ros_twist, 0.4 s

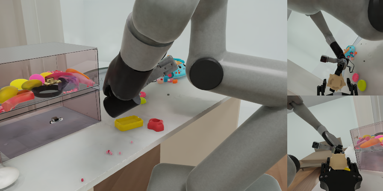R 229 7 160, 0 98 22, 96 5 -26, 57. L 220 32 159, 8 -99 9, -54 -12 -84, 68. Camera -4 907 380, 21 -92 -33, -97 -22 0

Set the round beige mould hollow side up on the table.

right_twist: {linear: {x: -0.001, y: 0.012, z: 0.002}, angular: {x: 0.00, y: 0.00, z: 0.01}}
right_gripper: {position: 0.040}
left_twist: {linear: {x: 0.000, y: -0.013, z: 0.001}, angular: {x: 0.00, y: 0.00, z: 0.00}}
left_gripper: {position: 0.069}
